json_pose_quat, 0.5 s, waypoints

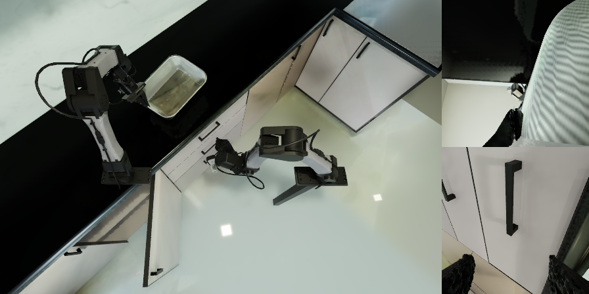R 169 14 334, 75 39 -54, 39 41 83, 59. L 280 324 496, -39 -51 -76, 79 -61 0, 3. Camera -234 20 1358, 36 0 -93, 0 -100 0
{"right": {"position": [0.169, 0.014, 0.334], "rotation": [0.285, 0.385, 0.789, 0.385], "gripper": 0.059}, "left": {"position": [0.280, 0.324, 0.496], "rotation": [0.152, 0.844, 0.413, -0.308], "gripper": 0.003}}

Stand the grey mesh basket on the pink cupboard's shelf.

{"right": {"gripper": 0.060}, "left": {"position": [0.177, 0.497, 0.524], "rotation": [0.167, 0.826, 0.508, -0.175], "gripper": 0.000}}
